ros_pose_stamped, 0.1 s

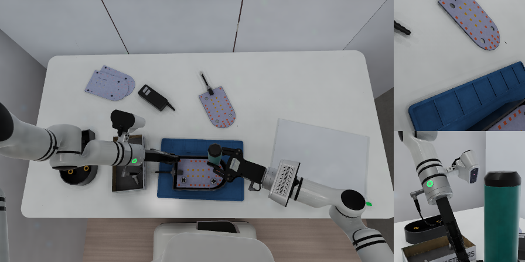R 284 -25 163, 36 90 -25, 93 -38 0, 32. L 300 96 85, 11 -57 -81, -36 -79 50, 16. Camera 157 -2 852, 28 4 -96, 2 -100 -3
right_pose: {position: {x: 0.2843, y: -0.0255, z: 0.1631}, orientation: {x: -0.658, y: -0.441, z: -0.505, w: 0.342}}
right_gripper: {position: 0.0320}
left_pose: {position: {x: 0.3004, y: 0.0962, z: 0.0849}, orientation: {x: 0.939, y: -0.157, z: 0.108, w: 0.286}}
left_gripper: {position: 0.0164}

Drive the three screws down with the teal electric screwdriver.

right_pose: {position: {x: 0.2851, y: -0.0226, z: 0.1447}, orientation: {x: -0.651, y: -0.435, z: -0.518, w: 0.345}}
right_gripper: {position: 0.0000}
left_pose: {position: {x: 0.3036, y: 0.0974, z: 0.0859}, orientation: {x: 0.885, y: -0.355, z: 0.167, w: 0.251}}
left_gripper: {position: 0.0158}
